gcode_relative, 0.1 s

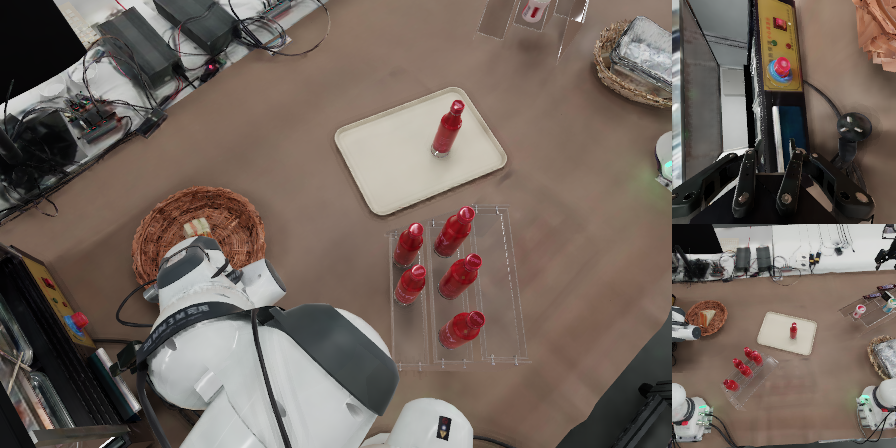R 465 247 112, 26 89 -37, -10 -35 -93, 42. Camera 147 10 1018, 28 -26 -92, -66 -75 0

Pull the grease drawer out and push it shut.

G91 G1 X0.7 Y2.9 Z-1.2 A0.0 B0.0 C0.0 S42.3
